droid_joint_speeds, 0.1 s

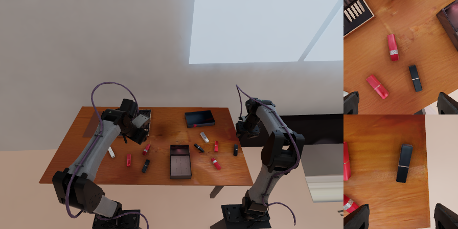R joints -11 109 97 -78 -1 1, 351 -374 154, -1 1 -100, -20 -98 -1, 56. L joints -16 88 90 -73 6 17, 315 199 245, 28 -20 -94, -57 -82 0, 68. Camera -116 54 884, 66 -3 -75, -5 -100 0

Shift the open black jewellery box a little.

[-0.03, 0.35, 0.12, -0.02, -0.02, 0.12, 0.47, -0.19, 0.21, 0.05, 0.10, 0.01, 0.09, 0.31]
